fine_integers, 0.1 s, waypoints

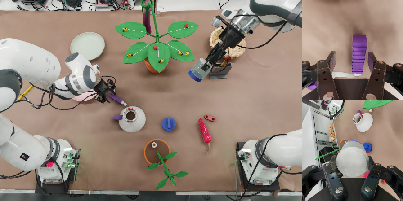R 307 -191 394, -46 55 -70, 72 -24 -66, 65. L 311 260 36, -17 -30 -94, 86 -51 1, 55. Camera -84 17 1053, 35 1 -94, 0 -100 -1
30691,-19144,39366,-20053,-12313,1449,6509,31064,26017,3617,25407,14517,-4514,5453

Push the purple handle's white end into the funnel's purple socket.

30685,-19128,39380,-20035,-12369,1451,2479,31757,25407,2252,25539,14489,-4450,1420
